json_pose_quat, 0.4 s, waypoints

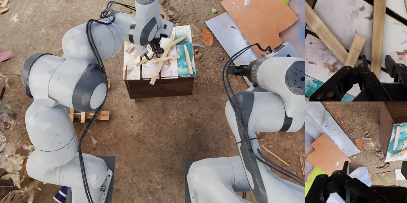R 345 -320 639, 48 -1 -88, 1 100 0, 88. L 559 -10 363, -5 -12 -99, 84 53 -11, 36. Camera -37 -22 1402, 32 2 -95, 4 -100 -1
{"right": {"position": [0.345, -0.320, 0.639], "rotation": [0.248, 0.006, 0.969, -0.002], "gripper": 0.088}, "left": {"position": [0.559, -0.010, 0.363], "rotation": [0.005, 0.481, 0.874, -0.064], "gripper": 0.036}}

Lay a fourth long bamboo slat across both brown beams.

{"right": {"gripper": 0.087}, "left": {"position": [0.564, -0.012, 0.357], "rotation": [0.017, 0.480, 0.875, -0.061]}}
